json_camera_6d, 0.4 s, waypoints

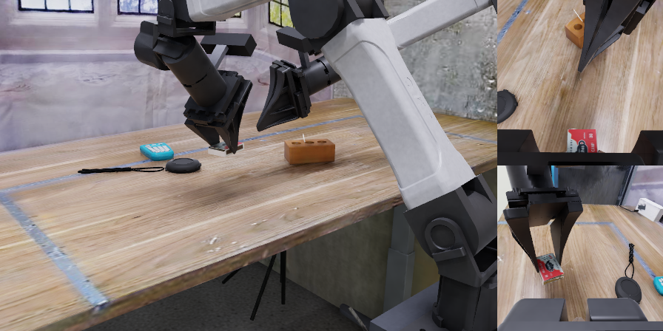R 27 -74 956, -85 46 -25, -45 -38 81, 0. L -43 -34 868, 40 51 76, 82 17 -54, 35. Camera 321, 0 -95 -30
{"right": {"position": [0.027, -0.074, 0.956], "rotation": [-0.273, -0.805, -0.527, -0.445, -0.379, 0.811], "gripper": 0.000}, "left": {"position": [-0.043, -0.034, 0.868], "rotation": [0.407, -0.841, 0.357, 0.822, 0.167, -0.544], "gripper": 0.035}}

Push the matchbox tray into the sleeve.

{"right": {"position": [0.038, -0.100, 1.008], "rotation": [-0.251, -0.813, -0.525, -0.352, -0.429, 0.832], "gripper": 0.000}, "left": {"position": [-0.088, 0.005, 0.890], "rotation": [0.321, -0.862, 0.392, 0.874, 0.110, -0.473], "gripper": 0.030}}
